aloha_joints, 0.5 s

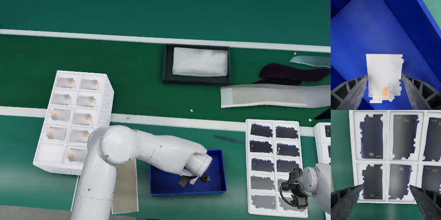R joints 71 -31 -127 -106 26 -3 32, 220 -480 101, 0 0 -100, 100 -4 0, 67. L joints -7 -97 40 -91 -55 40 -33, 285 -88 61, -1 0 -100, -83 56 1, 51. Camera 74 -14 1277, 37 2 -93, 3 -100 -1
[-0.129, -1.696, 0.691, -1.581, -0.961, 0.695, -0.569, 0.62, 1.241, -0.539, -2.218, -1.849, 0.456, -0.049, 0.553, 0.82]

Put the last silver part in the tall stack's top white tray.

[-0.441, -1.292, 0.712, -1.965, -0.972, 0.693, -0.626, 0.49, 1.241, -0.539, -2.218, -1.849, 0.456, -0.049, 0.553, 0.82]
